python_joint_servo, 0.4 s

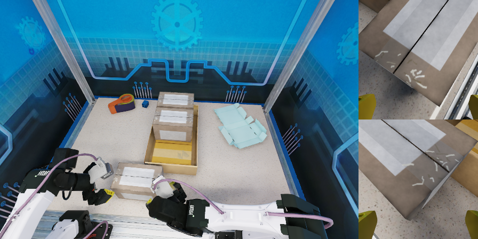R joints 81 76 43 -17 32 27, 129 11 120, 59 48 -65, 66 -75 6, 85. L joints 7 43 41 -70 35 54, 146 221 144, 29 -55 -78, -84 -53 7, 88. Camera -83 -67 818, 65 4 -76, 6 -100 0
right.servo_j([1.411, 1.323, 0.751, -0.301, 0.561, 0.479])
right.gripper.move(0.085)
left.servo_j([0.128, 0.755, 0.719, -1.219, 0.607, 0.946])
left.gripper.move(0.088)

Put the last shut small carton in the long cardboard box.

right.servo_j([1.374, 1.355, 0.600, 0.073, 0.490, 0.363])
right.gripper.move(0.091)
left.servo_j([0.283, 0.629, 0.402, -0.983, 0.860, 1.090])
left.gripper.move(0.093)
